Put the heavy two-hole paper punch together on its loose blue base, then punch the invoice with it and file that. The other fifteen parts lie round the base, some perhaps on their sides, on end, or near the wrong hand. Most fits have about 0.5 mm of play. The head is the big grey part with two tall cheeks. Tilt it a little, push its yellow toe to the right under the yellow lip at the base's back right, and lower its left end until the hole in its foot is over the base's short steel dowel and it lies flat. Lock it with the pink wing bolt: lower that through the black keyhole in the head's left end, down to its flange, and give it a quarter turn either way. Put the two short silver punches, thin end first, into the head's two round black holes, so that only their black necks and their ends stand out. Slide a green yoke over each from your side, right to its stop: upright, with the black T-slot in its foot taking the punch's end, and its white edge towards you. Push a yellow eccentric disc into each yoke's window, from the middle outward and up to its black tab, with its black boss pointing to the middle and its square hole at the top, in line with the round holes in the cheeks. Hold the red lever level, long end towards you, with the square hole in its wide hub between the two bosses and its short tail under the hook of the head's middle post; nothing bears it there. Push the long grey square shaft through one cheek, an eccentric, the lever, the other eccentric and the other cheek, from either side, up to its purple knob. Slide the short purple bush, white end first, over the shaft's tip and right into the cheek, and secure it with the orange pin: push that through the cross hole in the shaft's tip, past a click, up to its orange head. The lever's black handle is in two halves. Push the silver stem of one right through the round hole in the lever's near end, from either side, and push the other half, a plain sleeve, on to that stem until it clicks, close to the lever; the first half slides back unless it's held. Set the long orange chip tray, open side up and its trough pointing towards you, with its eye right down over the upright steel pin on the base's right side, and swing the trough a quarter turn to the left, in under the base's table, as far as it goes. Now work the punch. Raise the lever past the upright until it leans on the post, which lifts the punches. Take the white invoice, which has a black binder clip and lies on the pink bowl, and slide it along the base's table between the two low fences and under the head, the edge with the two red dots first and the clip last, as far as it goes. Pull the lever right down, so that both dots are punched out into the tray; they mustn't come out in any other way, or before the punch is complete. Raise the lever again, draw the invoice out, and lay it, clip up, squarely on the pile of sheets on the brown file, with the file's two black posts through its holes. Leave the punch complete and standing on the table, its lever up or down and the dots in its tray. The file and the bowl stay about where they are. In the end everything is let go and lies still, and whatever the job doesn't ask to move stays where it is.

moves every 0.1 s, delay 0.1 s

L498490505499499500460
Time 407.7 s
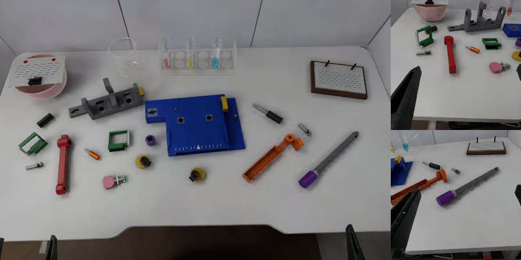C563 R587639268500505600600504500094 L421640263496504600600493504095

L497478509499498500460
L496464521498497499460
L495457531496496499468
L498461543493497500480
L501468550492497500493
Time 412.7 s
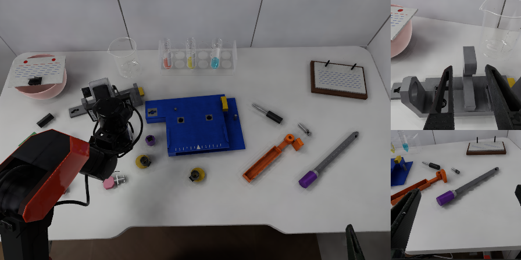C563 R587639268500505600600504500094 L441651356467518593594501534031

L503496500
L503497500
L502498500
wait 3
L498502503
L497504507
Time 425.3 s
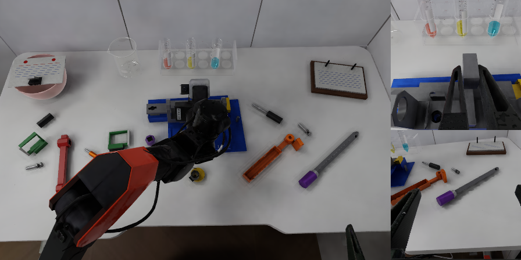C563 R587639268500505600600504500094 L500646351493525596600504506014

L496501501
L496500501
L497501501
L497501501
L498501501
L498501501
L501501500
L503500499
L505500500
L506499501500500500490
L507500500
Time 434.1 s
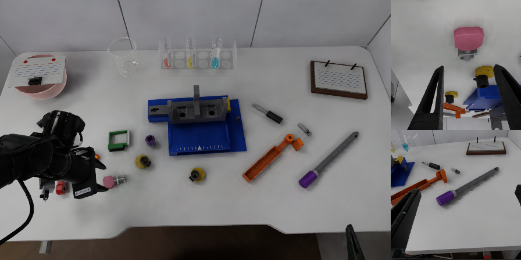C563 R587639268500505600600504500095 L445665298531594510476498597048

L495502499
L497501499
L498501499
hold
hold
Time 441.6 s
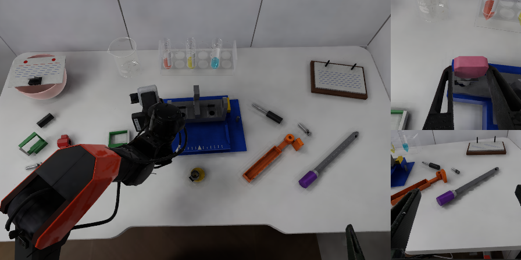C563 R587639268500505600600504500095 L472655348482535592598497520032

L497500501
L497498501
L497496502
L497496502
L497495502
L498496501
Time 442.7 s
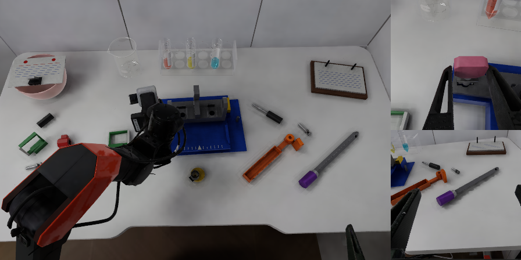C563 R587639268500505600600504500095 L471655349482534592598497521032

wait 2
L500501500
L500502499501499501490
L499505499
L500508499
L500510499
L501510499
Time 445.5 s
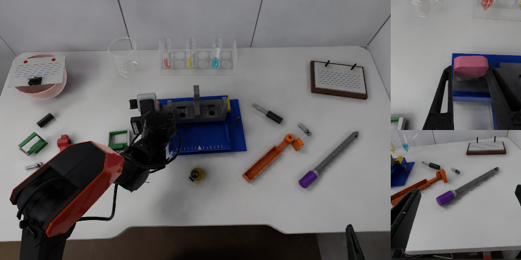C563 R587639268500505600600504500095 L471661349494533594600498507031

L498499500500517499490
L498499500500516499490
L497499500500516500490
L498499500500516500490
L497499500499516499490
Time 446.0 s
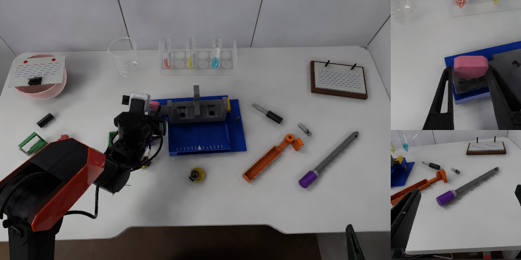C563 R587639268500505600600504500095 L471661349522533592597499477031

L498499501500517499490
L498499501500517500490
L498500500500516500490
L498500501500516500490
L498501501499516500490
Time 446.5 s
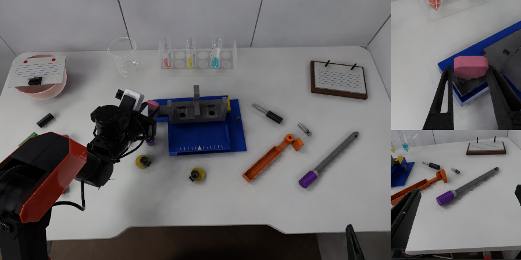C563 R587639268500505600600504500095 L471661349548533581586499449031

L498501501499516500490
L498501501499517500490
L498501501499517500490
L498501501499516499490
L498501501499516499490
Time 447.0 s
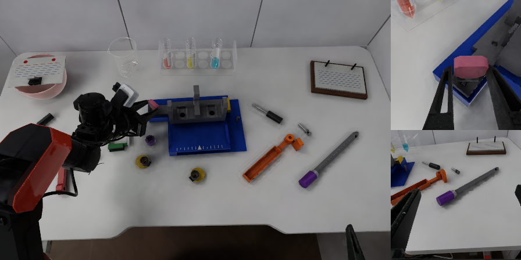C563 R587639268500505600600504500095 L471661349570534563567499426031

L498501501499516500490
L498501501499516500490
L499501501499517500490
L499501500499517500490
L499501501499516499490
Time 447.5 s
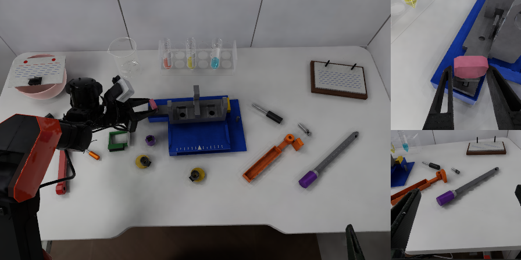C563 R587639268500505600600504500095 L471661349585534539542499409031

L499500501499516499490
L499501501499514500490
L500501500499510500490
L500501501499505499490
hold
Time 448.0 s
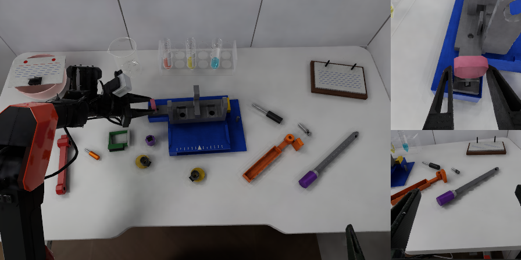C563 R587639268500505600600504500095 L471661349592534521523499403031

hold
hold
hold
L500500499500500500514
L500500499500500500510
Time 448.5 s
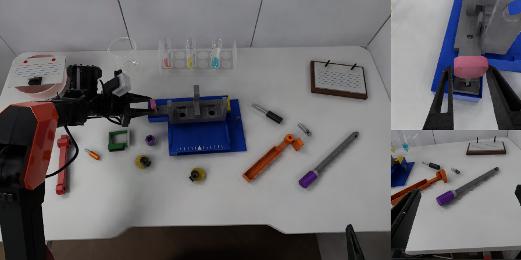C563 R587639268500505600600504500095 L471661349592533521523498403034

L500499500501500500506
hold
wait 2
L496496499
L492494499
L484492498
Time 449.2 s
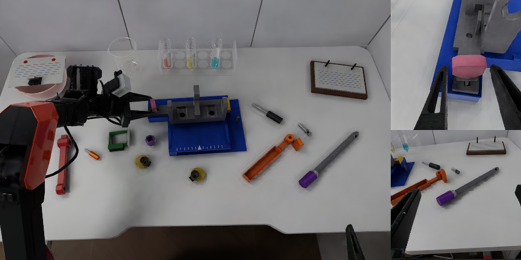C563 R587639268500505600600504500095 L470661348592534520522498402041

L478490498
L477490496500498504487
L478490494499498508487
L481490490498499513493
L483490488498499516500
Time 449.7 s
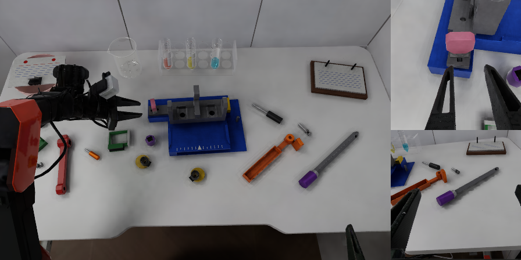C563 R587639268500505600600504500095 L462659344588544519522498403028

L484490486498499517500
L484490485498500517500
L482490485497500516500
L481491486497499516500
L478494486497499517500
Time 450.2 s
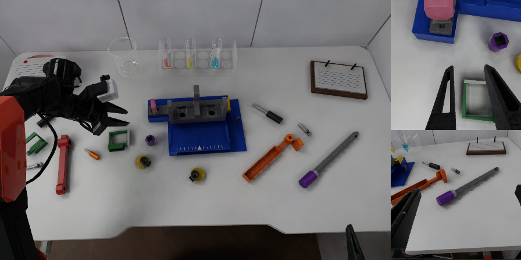C563 R587639268500505600600504500095 L454658336571569514523497403028

L477494486498499517500
L474495486498499517500
L472496485498500517500
L468498485497499517500
L466500485497499517500
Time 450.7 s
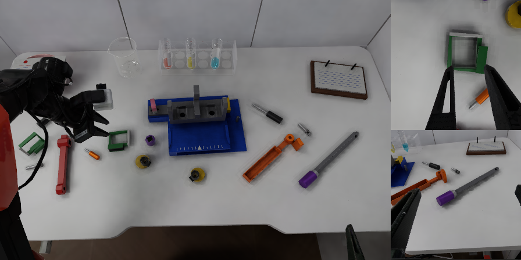C563 R587639268500505600600504500095 L441658328546589508523497403028

L464501485497499516500
L464501485497499515500
L475501490498499510500
L474501491498499510500
L468503488498499513500
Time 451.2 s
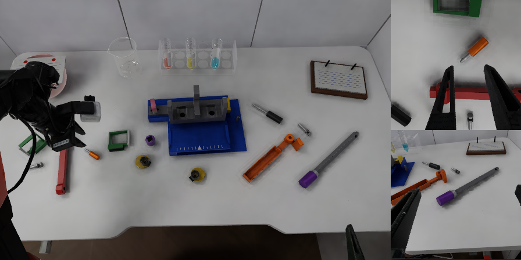C563 R587639268500505600600504500095 L427660322523597503523498403028

L472503489498498511500
L471503490498499510500
L466503490498500512500
L468504490498498511500
L472504491499498509500
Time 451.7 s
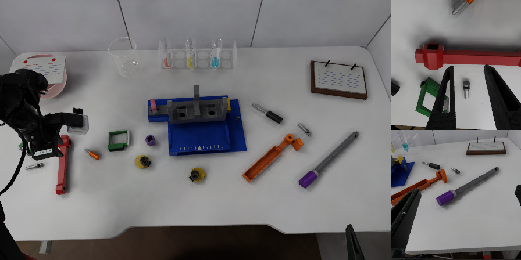C563 R587639268500505600600504500095 L412662315503600498524497403028

L474503492499499509500
L476502492499499508500
L480502494499499506500
L484501495499499505500
L487501496500499504500
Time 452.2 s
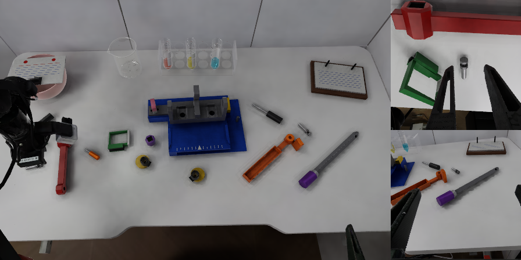C563 R587639268500505600600504500095 L403664312491599495525497403028

L489501497500499504500
L490500497500499503500
L491500498500499503500
L491500497500499503500
L491500497500500503500
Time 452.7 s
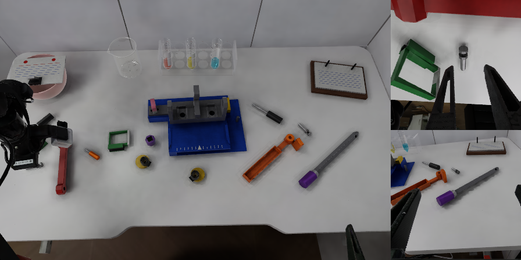C563 R587639268500505600600504500095 L399665310486599494525497403028

L493500498
L496499499
L498499500
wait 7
L500504500
L499508500
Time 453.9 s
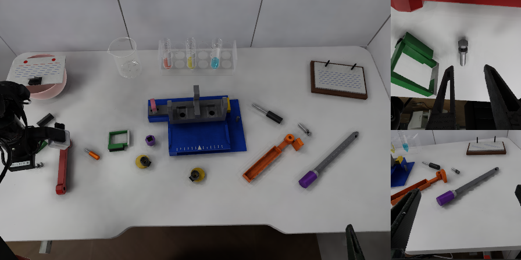C563 R587639268500505600600504500095 L397665310484599494525498403028

L499513500499499500500
L498515500
L498515500
L499512499
L499510499
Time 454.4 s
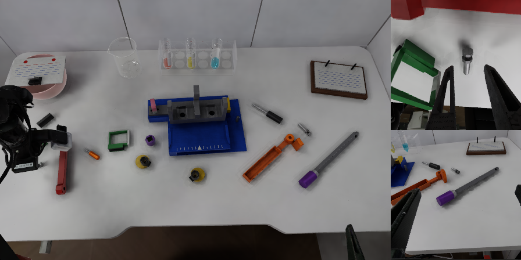C563 R587639268500505600600504500095 L396670311484599495526499403028

L499509499
L499510499
L499509499
L500508499
L500507499
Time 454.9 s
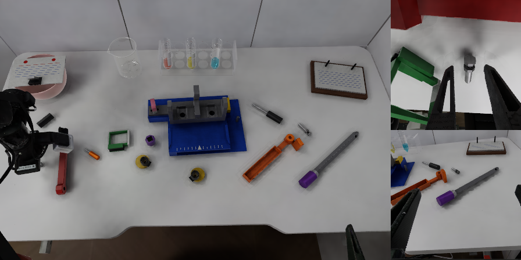C563 R587639268500505600600504500095 L396673311484599494526499403028

L500506499499500499477
L500504499499500499477
L500503499499500500489
L501502499
L501502499
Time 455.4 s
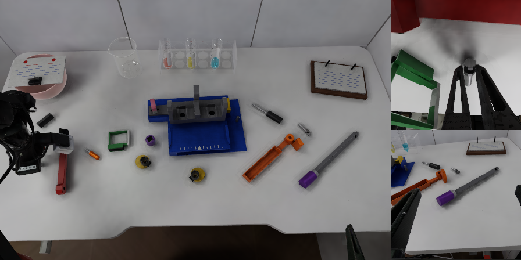C563 R587639268500505600600504500095 L395674311484599494526499404011

L501502499
L501502499
L501502499
L501502499
L501502499
L500502499
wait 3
L501494500
L502486500501500500490
L514476499504498498490
L525469499507497497490
L534468499509497497490
L537472499510497497490
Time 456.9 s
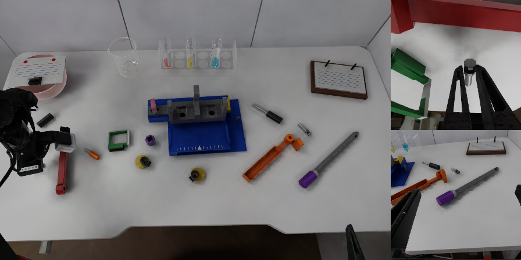C563 R587639268500505600600504500095 L402668309488599495532499405011

L538475498510498496490
L538477498510498495490
L539476499510497495490
L538477499511497495490
L539478500512496494490
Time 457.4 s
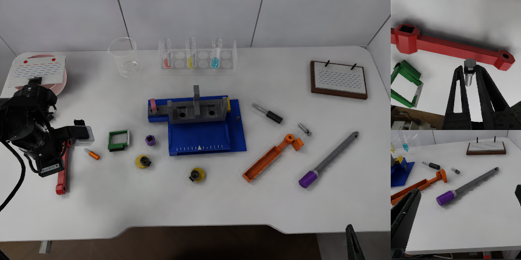C563 R587639268500505600600504500095 L419661308495600506541507409011

L540478500512496493490
L537480501511497494490
L537481503512496493490
L539481504514494492490
L531484502511497494490
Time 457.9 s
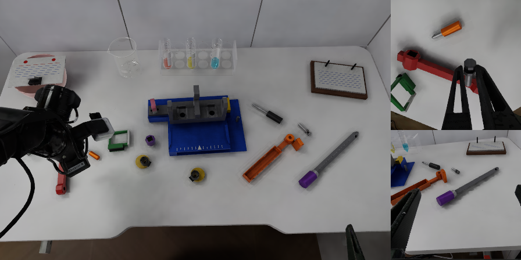C563 R587639268500505600600504500095 L435655310503598522555517418011

L531484502511497494490
L534484506513493492490
L539484507515493490490
L539484506516494490490
L538485506515493490490
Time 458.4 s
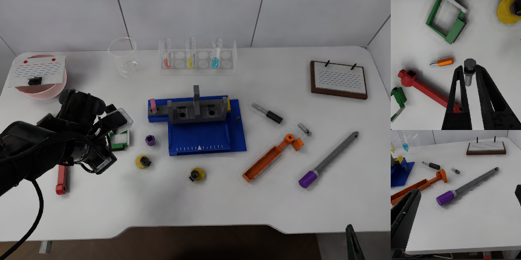C563 R587639268500505600600504500095 L450651314509591541568525431011

L538485506515493490490
L538486507515493490490
L539487506514494490490
L539487506514494490490
L538488506513493491490
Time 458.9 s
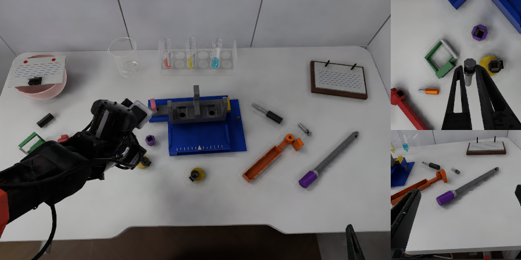C563 R587639268500505600600504500095 L466646319513576564582528450011

L538490505513493491490
L539491506513494490490
L538492506513494490490
L536492507513493490490
L535494508512492490490
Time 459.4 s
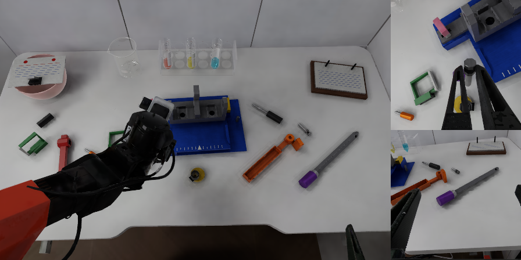C563 R587639268500505600600504500095 L480642324510557582593524471011

L533496509512492491490
L530499511512493491490
L527501512512493490490
L520505515512492491490
L516508517512491491490
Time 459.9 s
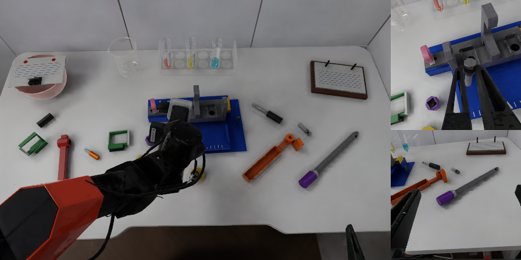C563 R587639268500505600600504500095 L491641331503536593599514491011

L508513520511492492490
L502516520509493493490
L497515518506494495490
L495513514504495497490
L495510511503496498490
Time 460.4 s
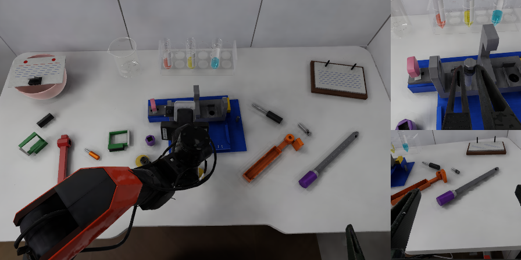C563 R587639268500505600600504500095 L493647339496522597600503503011

L496507508503497498490
L496504507503498498490
L497503506502498498490
L497501505
L498500504
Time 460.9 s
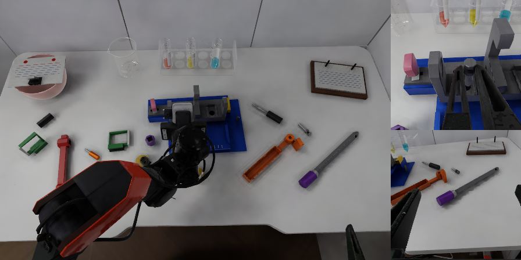C563 R587639268500505600600504500095 L492652341494520598600502506011

L499500503
L499499502
L499498501
L499495501
L499493501
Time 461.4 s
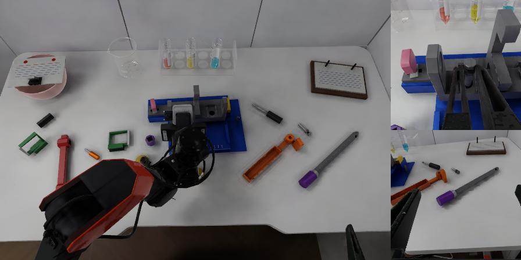C563 R587639268500505600600504500095 L492654342494520598600502506011

L499493501
L500493502
L500494501
L499496501
L499496501
L500497501
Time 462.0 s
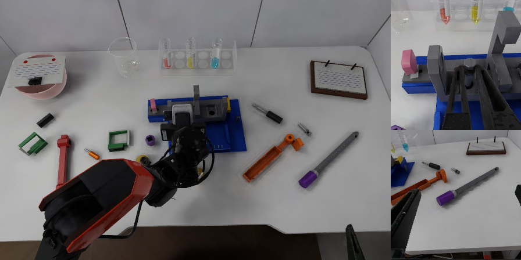C563 R587639268500505600600504500095 L491653342493520598600501506011

hold
hold
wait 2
L500501499501500500490
L500501498
L500504498
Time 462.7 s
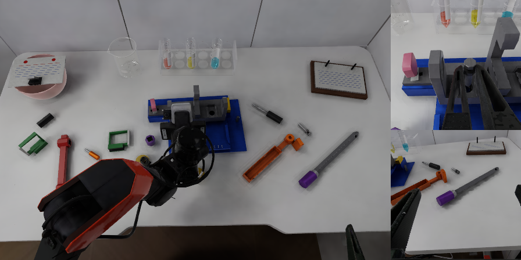C563 R587639268500505600600504500095 L491652342493518598600499507011

L500507498501500500490
L500508498
L500512498
L500512498
L501511499
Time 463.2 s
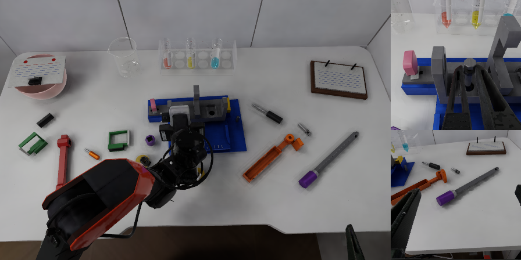C563 R587639268500505600600504500095 L491653342493516598600498507011

L501511499
L500512500
L500512500
L501513499498501502490
L501514499498501503490
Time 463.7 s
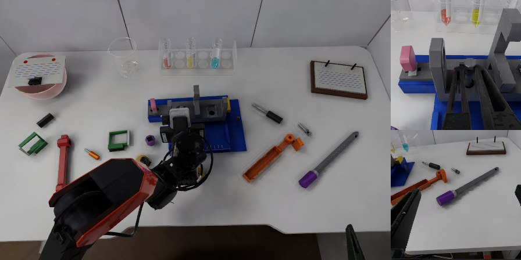C563 R587639268500505600600504500095 L491655342493515599600497508011

L501515499498501503490
L501514499498501503490
L501514499497501503490
L501514499497501503490
L501514499497501504490
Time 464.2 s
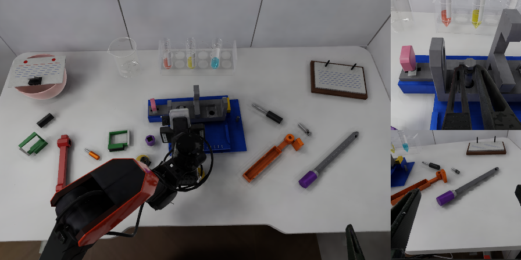C563 R587639268500505600600504500095 L491655342493514599600497508011

L501514499497501503490
L501514499497501503490
L501514499497501504490
L501514499497501504490
L501505499499501502490
L501496500500500500490
L502496499498500501490
L502498499496501503490
L502499499497501503490
L502498499498501501490
L502498499
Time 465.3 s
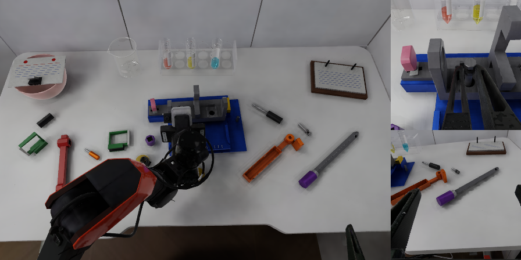C563 R587639268500505600600504500095 L491655342492519598600500508011

L502499499
L502499499
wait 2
L500500500
L499501501499500500490
L499503501
L499505500499499501490
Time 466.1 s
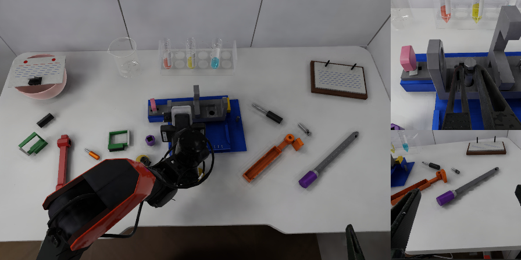C563 R587639268500505600600504500095 L491655342493520598600500507011

L499507500
L499508500
L499510500
L499511500
L499512500
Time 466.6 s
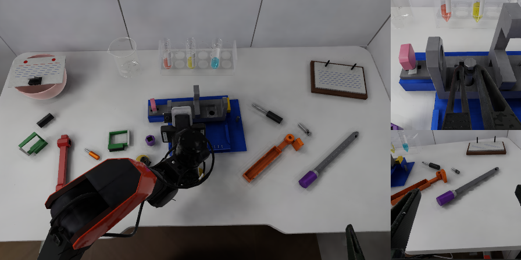C563 R587639268500505600600504500095 L491656342492519598600500508011

L500512500
L500511500
L500509500
L500507500
L500506500
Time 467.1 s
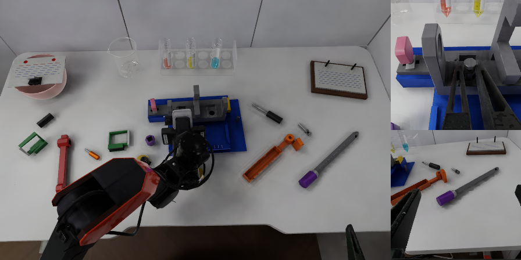C563 R587639268500505600600504500095 L491659342492520598600501508011

L499505500
L499504500
L500503500
L500502500
hold
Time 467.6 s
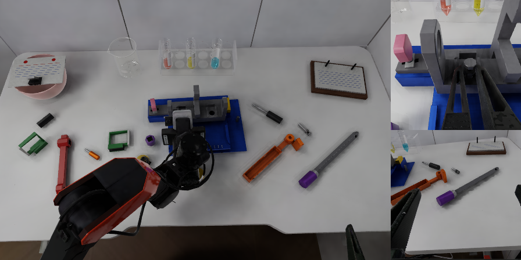C563 R587639268500505600600504500095 L491659342492520598600501508011

hold
hold
L500501500500500500514
L501500500500500500510
L501500500500500500507
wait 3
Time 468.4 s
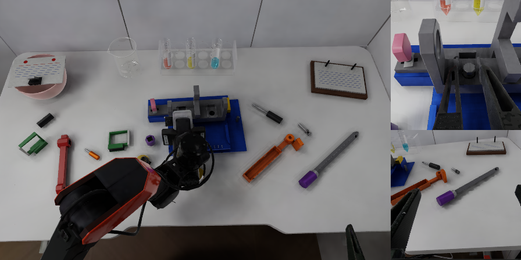C563 R587639268500505600600504500095 L491660342492520598600501508020

R500497501498500503460 L500498495
R499495502496500507460 L500497492
R498491504494500511460 L501495485
R498489505492501514466 L503493479
R497488507491502515478 L497489476500503499500
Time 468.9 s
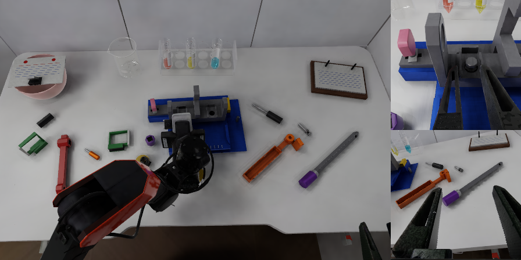C563 R586637269500513599598519498036 L491660338491520597600501509020

R497488508491502516491 L491485476499506499500
R500490508491504514500 L479478480498507499500
R498491508492502512500 L472472483498508498500
R499492507494502510500 L471471487499506498500
R498493508494502510500 L468470489500505498500
